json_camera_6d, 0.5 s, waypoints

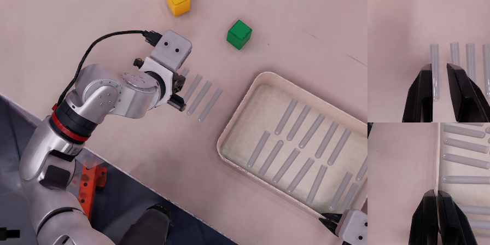R 233 158 868, -64 -24 73, 45 -88 10, 4. L -12 -78 932, 37 -22 90, 83 51 -22, 16. Camera 922, 0 -26 -97
{"right": {"position": [0.233, 0.158, 0.868], "rotation": [-0.624, -0.399, -0.672, 0.455, -0.885, 0.103], "gripper": 0.004}, "left": {"position": [-0.012, -0.078, 0.932], "rotation": [0.409, -0.833, -0.372, 0.833, 0.507, -0.219], "gripper": 0.016}}

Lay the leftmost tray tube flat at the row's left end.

{"right": {"position": [0.233, 0.158, 0.868], "rotation": [-0.624, -0.398, -0.672, 0.454, -0.885, 0.103], "gripper": 0.000}, "left": {"position": [0.119, 0.010, 0.885], "rotation": [0.300, -0.827, -0.476, 0.877, 0.435, -0.203], "gripper": 0.024}}
